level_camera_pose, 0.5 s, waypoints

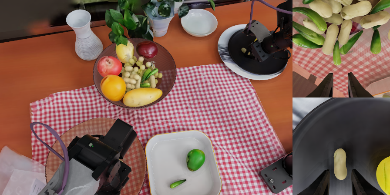R 385 672 496, -23 91 34, 80 -2 60, 26. L -85 626 28, 5 98 -17, 56 12 82, 17. Camera 698, 0 91 42, 100 0 0
R596668374477591534580498560026 L479657257505598483556512582017

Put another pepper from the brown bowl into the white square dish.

R594658377473586543579494561025 L479657257505598483556512582016
